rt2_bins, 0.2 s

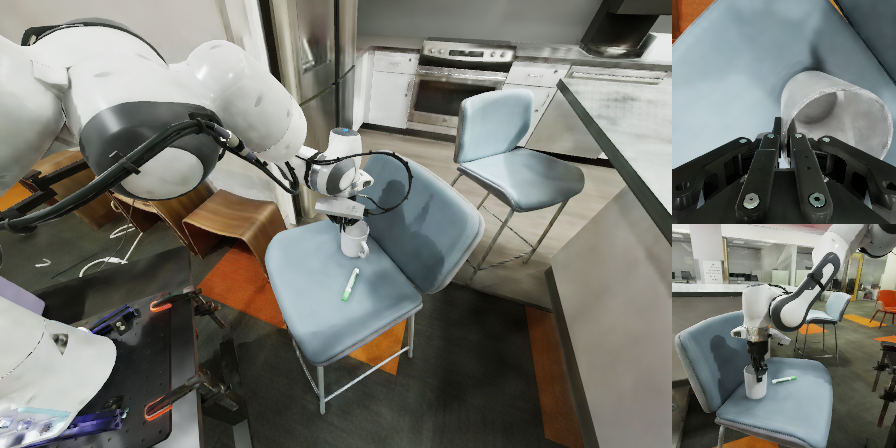R 664 193 109, -2 -1 -100, 75 -66 -1, 7. Camera 391 -325 726, 30 63 -71, 90 -44 -1

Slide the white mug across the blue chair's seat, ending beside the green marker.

0 106 128 134 129 127 124 255
